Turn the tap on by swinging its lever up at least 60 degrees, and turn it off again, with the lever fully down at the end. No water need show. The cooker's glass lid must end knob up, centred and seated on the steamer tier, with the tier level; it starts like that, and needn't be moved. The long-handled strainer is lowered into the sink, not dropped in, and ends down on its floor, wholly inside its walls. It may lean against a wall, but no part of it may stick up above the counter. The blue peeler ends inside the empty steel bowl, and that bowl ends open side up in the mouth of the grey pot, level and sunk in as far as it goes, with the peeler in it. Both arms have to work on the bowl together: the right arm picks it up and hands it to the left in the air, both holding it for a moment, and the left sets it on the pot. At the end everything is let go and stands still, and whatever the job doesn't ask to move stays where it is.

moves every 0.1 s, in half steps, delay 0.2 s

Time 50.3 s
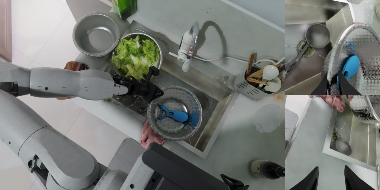C576 R582768228453562562524441577037e538747112 L522766317575566503554441439014e379694305

L442482556
L441480554501494502490
L445480552
L445478552
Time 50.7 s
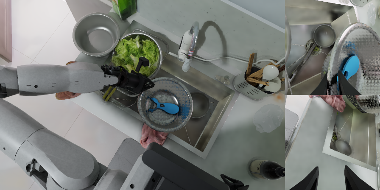C576 R582768228453562562524441577037e538747112 L512763326575566503554441440014e373686300

L442478552500496500490
L444478551
L441478554500494500490
L441478554
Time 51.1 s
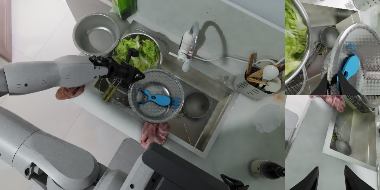C576 R582768228453562562524441577037e538747112 L501759334575566504555441441014e368679295

L442476552502494499490
L442478552503494501490
L440478553e490460483
L444476551e492464486
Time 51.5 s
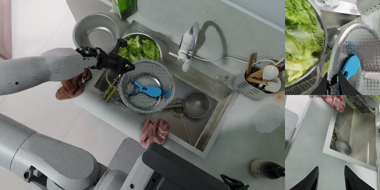C576 R582768228453562562524441577037e538747112 L491756343575566506557441442014e365673290

L437480555500496500490e492464486
L420498550496494505490
L426502552499492505490
L439492551
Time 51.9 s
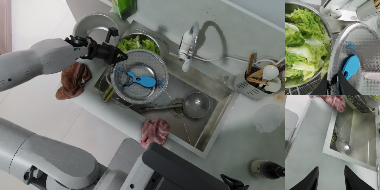C576 R582768228453562562524441577037e538747112 L482750352576565508556441442014e364668287

L448484555
L448486555500496500490
L444490560
L445490561
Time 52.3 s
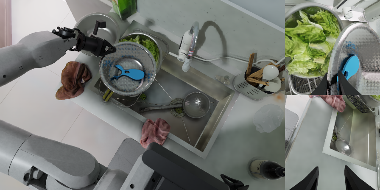C576 R582768228453562562524441577037e538747112 L470750361575566508558442444014e363665285

L450492558502496499490
L450496561502494499490
L451496560
L458498559
